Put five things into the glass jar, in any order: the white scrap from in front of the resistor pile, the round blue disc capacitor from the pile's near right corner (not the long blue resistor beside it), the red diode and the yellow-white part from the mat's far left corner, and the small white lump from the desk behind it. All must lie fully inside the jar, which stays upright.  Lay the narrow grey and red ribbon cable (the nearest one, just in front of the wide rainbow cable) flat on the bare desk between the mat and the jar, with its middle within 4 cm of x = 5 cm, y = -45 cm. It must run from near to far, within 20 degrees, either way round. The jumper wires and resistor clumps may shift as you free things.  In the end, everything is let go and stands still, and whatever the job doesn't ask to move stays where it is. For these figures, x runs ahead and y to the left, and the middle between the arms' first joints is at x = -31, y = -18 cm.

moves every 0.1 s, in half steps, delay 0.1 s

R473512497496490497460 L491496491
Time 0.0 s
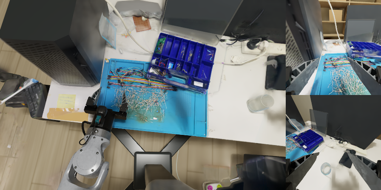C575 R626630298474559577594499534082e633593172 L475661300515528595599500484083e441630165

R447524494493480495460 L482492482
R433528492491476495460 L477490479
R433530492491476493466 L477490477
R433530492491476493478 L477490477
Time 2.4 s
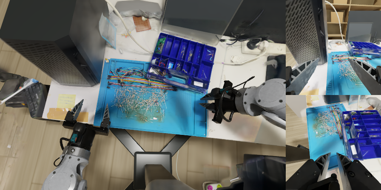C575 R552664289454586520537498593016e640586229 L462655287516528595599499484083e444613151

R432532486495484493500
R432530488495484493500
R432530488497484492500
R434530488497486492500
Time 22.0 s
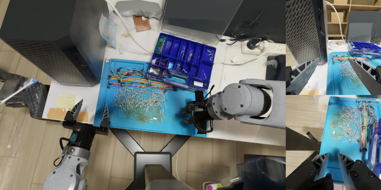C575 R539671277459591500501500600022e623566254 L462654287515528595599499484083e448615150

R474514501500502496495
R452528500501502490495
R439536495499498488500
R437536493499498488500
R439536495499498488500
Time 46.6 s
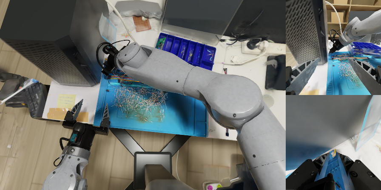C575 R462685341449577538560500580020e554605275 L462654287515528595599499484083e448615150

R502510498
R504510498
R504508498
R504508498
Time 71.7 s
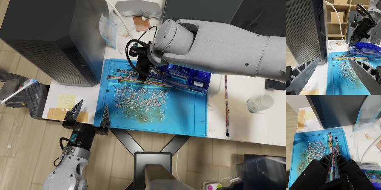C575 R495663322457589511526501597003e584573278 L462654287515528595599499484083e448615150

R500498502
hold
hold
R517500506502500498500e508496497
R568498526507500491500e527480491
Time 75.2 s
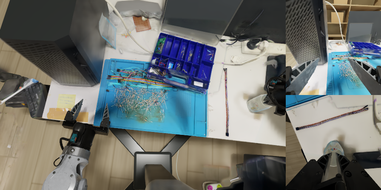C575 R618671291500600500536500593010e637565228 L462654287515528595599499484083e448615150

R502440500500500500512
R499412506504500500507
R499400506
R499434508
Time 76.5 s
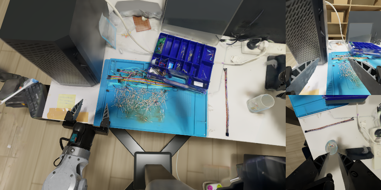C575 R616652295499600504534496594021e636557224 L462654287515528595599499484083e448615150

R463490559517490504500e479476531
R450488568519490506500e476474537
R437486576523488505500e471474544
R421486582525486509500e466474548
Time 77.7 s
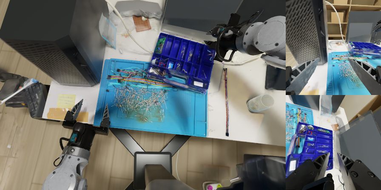C575 R552641343462574555532454583021e611548255 L462654287515528595599499484083e448615150

R332502528512510537500e425528565
R343508515510516537500e425536561
R355516503504520536500e422542556
R368526488498522534500e423546549
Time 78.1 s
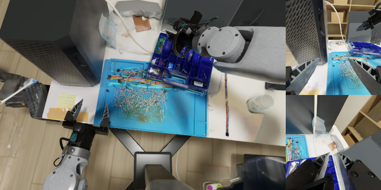C575 R520639350452555568554458573021e596554267 L462654287515528595599499484083e448615150

R383532480496528533500e423550543
R399544468489530529500e424552537
R414552456485530526500e427554531
R430554450483532522500e432554522
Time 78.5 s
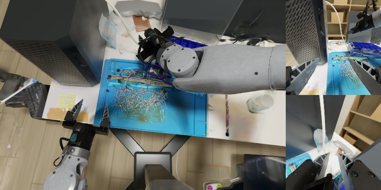C575 R499645347457547577577476558021e582563275 L462654287515528595599499484083e448615150

R441560441480532518500e436552518
R452560435480530515500e441548511
R462558432479526509500e446544506
R470552433481524506500e454538503
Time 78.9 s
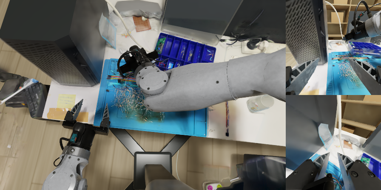C575 R489656336470553579592493539021e570572278 L462654287515528595599499484083e448615150

R477544438482520504500e462534501
R481538446484516504500e470526500
R489526461488512503500e478520499
R493516475492506501500e488512499
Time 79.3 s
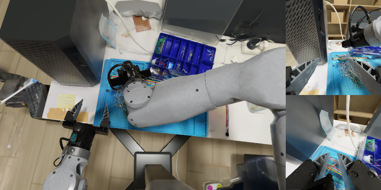C575 R486664325479561576596499526021e563578279 L462654287515528595599499484083e448615150

R497508490e494506499
R498504498
R500502500
hold
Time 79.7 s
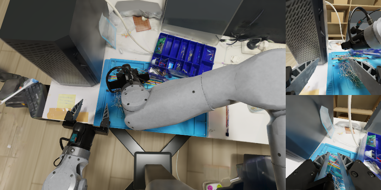C575 R485665323481563575597500525021e561579279 L462654287515528595599499484083e448615150

hold
R495518523
R489532546
R489538558
R487540556
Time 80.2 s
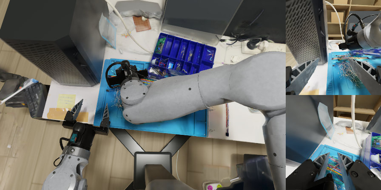C575 R484669329480563575597500525021e560583279 L462654287515528595599499484083e448615150

R487540556
R487540556
R487538556
R487538556
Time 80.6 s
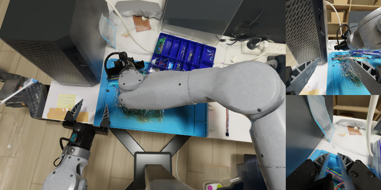C575 R481677341480563575597500525021e555591278 L462654287515528595599499484083e448615150

R487540556
R487540556
R492534533
R495528513e488542485
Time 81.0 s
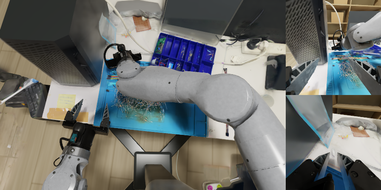C575 R478684352481563575597500525021e550600275 L462654287515528595599499484083e448615150

R496522500e497534490
R502518498
R504510502500502500479
R504504502500502500479
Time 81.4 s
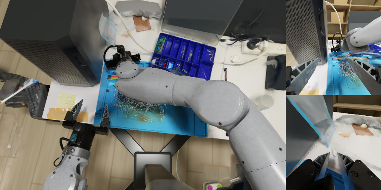C575 R478688353481563575597500525015e548605273 L462654287515528595599499484083e448615150

R500504496500500500491
R500504496500500500491
R500504496498500498491
R500496496
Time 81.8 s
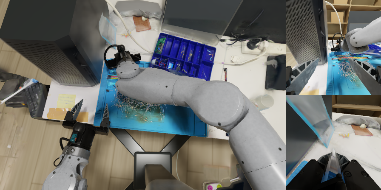C575 R478688354481562576597500524009e548605273 L462654287515528595599499484083e448615150

R500486498
R500454500
R505424505
R510422485
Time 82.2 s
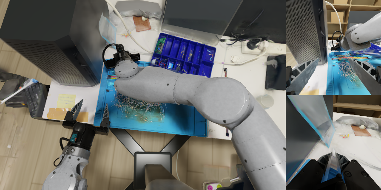C575 R477683352481564574597500524009e550601274 L462654287515528595599499484083e448615150

R516434462e553454522
R513460458e544474515
R511480473
R512490478
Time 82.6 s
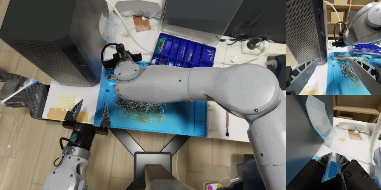C575 R479673345481564575597500524009e557594278 L462654287515528595599499484083e448615150

R508490483
R507490489
R505492493
R505492493
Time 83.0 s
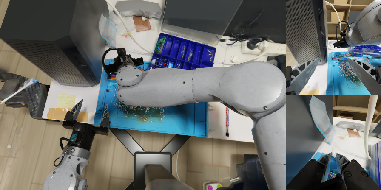C575 R480672341481564575597500525009e559592278 L462654287515528595599499484083e448615150

R503492494
R503492496
R505492495
R504492498
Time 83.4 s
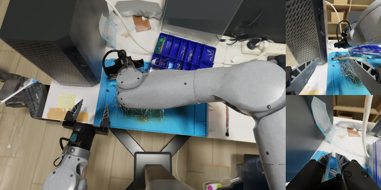C575 R481672339481564575597500525009e560592278 L462654287515528595599499484083e448615150

R502494502
R502494504
R502494504
R502494504
R500496502
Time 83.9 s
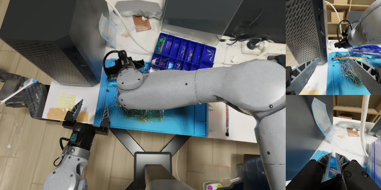C575 R481671338481564575597500524009e561591279 L462654287515528595599499484083e448615150

hold
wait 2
R498498502502498502492e502500500
R495494505502496504492e508502501
R491492507501492506492e516504502
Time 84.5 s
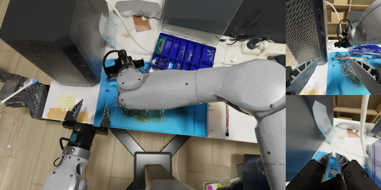C575 R481670339480562575597500525009e561591279 L462654287515528595599499484083e448615150

R483486508501486510492e525508503
R481484508503482512492e532512502
R481478510506478513492e540514501
R481472510506476515492e546516500
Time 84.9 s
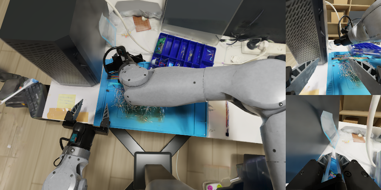C575 R476666341467558574593506537009e567592279 L462654287515528595599499484083e448615150

R485466512506474517492e554516498
R491462509508472517492e560518495
R501458506510470515492e566520492
R510456501512468513492e571520487
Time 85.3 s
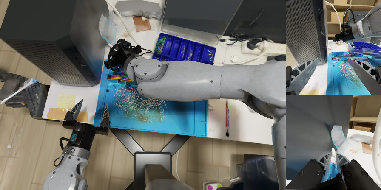C575 R472657342444548568581513557009e577595279 L462654287515528595599499484083e448615150

R522456497514466512492e575520483
R535460492515466508492e578520479
R551466488516468502492e579518472
R562474480516466498492e581518468
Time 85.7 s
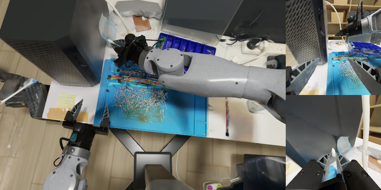C575 R475647340424536555561509578009e592599275 L462654287515528595599499484083e448615150

R576484477515466492492e582516462
R592498475514470486492e581514456
R605510471514472482492e579510450
R619524468511474475492e578508444
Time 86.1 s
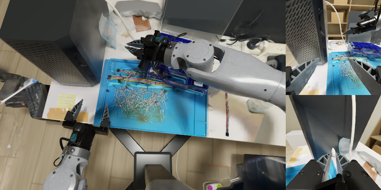C575 R489643334415537538538494592009e607601268 L462654287515528595599499484083e448615150

R633536468506478469492e573504441
R645542467504480465492e571500437
R657550465501484462492e567496434
R667550462499490458492e562492432
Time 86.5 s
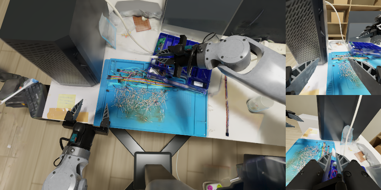C575 R516651326420555524517482597009e622602256 L462654287515528595599499484083e448615150

R674550459495494454492e556490431
R680544456491496455492e550486432
R680536454489500455492e544484432
R677528451487506455492e538480433
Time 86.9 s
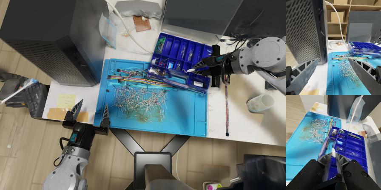C575 R552660317442580517505482598009e632599243 L462654287515528595599499484083e448615150

R671518445485510457492e533478436
R662508442485510459492e527478438
R650500442485512461492e523478443
R636494443484514466492e518478449
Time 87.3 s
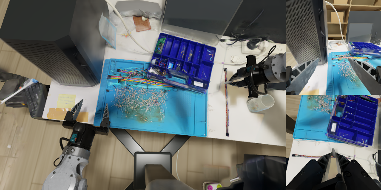C575 R586663307471595511506490599009e639595230 L462654287515528595599499484083e448615150

R620488445486514469492e515478454
R601484450489514473492e511480460
R581484454489514479492e508484467
R564486462490510483492e505486473
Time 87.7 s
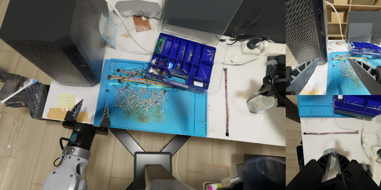C575 R610660297492600504514497599009e641591222 L462654287515528595599499484083e448615150

R547490470493508489492e504490481
R524494483497504494492e503494488
R511500491e502498496
R503504494
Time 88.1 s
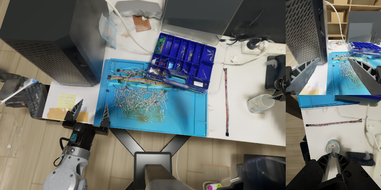C575 R618658292499600501519499598009e642589218 L462654287515528595599499484083e448615150

R502502496
R502502496
R502502496
R502502496
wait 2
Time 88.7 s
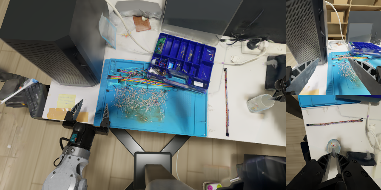C575 R618658292500600500519500598009e642589218 L462654287515528595599499484083e448615150

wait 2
R500528500
R500554500
R498560496
R496552497
R496528498498500500514
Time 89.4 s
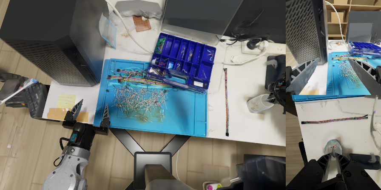C575 R618667292500600501519499598009e642590219 L462654287515528595599499484083e448615150

R498510498498500500507
hold
hold
hold
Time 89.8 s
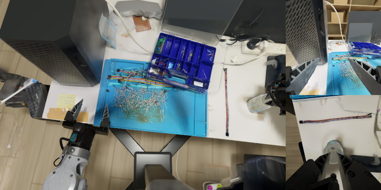C575 R618669291500600500519500598016e642591219 L462654287515528595599499484083e448615150

hold
hold
R498474500500500500508
R498448500500500500508
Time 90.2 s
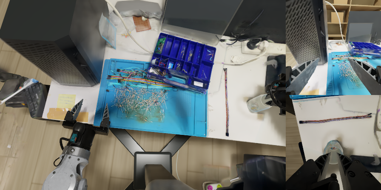C575 R618669291500600499519501598017e642591219 L462654287515528595599499484083e448615150

R501420506502500500505
R503406506
R503438508
R501474508
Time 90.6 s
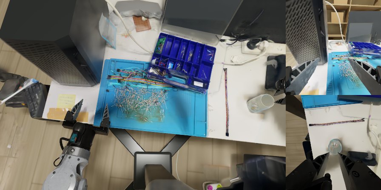C575 R618655291500600498518502598023e642588219 L462654287515528595599499484083e448615150

R500494502
hold
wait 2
R491502505500500502500e500502504
R466510520501498508500e497508523
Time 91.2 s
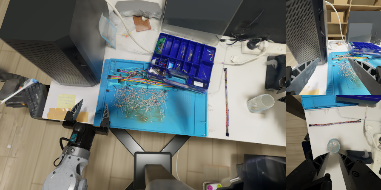C575 R618653292500600500519500598023e642588220 L462654287515528595599499484083e448615150

R431520543500492518500e490516550
R399528562501488524500e481520575
R370530576501486526500e469522596
R347526581499484526500e455518612
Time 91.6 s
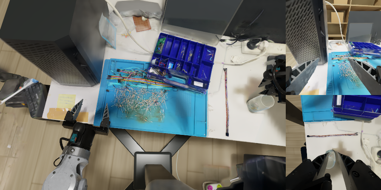C575 R602658301486599499514503599023e639590230 L462654287515528595599499484083e448615150

R328520581499484524500e438512622
R320514578498484520500e424504624
R317508570500484516500e410494620
R322504564501484512500e400484609
